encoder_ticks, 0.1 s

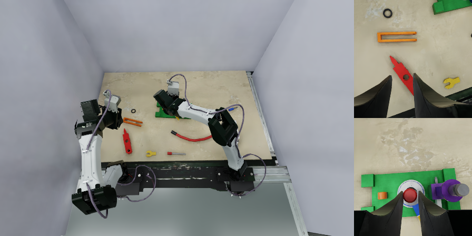R joints 51 122 96 -24 47 39, 415 28 127, 84 -11 -52, -13 -99 1, 20. L joints 13 52 57 -52 24 24, 239 304 217, 68 -25 -69, -34 -94 0, 31. Camera -163 8 966, 48 0 -88, -1 -100 -1
2631,3434,3143,1780,2582,2495,20,2201,2644,2691,1451,2319,2323,31

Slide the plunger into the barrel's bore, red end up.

2630,3435,3145,1778,2587,2499,6,2201,2644,2691,1450,2320,2323,31
